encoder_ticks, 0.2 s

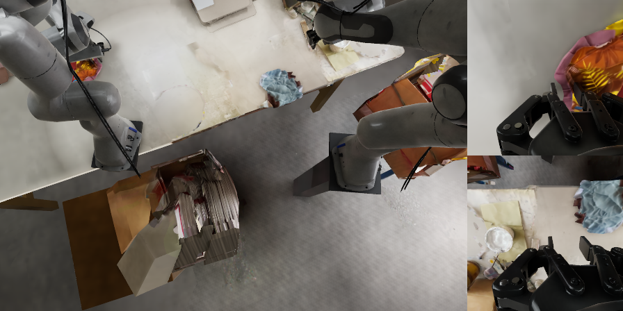R joints 16 -17 13 -151 4 134 -1, 353 -275 193, -1 -1 -100, -44 90 0, 46. L joints 10 7 12 -164 -12 170 14, 319 624 18, 0 1 -100, -31 95 1, 33. Camera -304 -10 1147, 22 1 -98, 8 -100 0
2234,1853,2197,328,2095,3576,2032,46,2161,2128,2184,187,1909,3987,2212,33

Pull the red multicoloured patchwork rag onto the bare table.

2234,1853,2197,328,2095,3576,2032,45,2156,2125,2183,184,1905,3988,2214,0
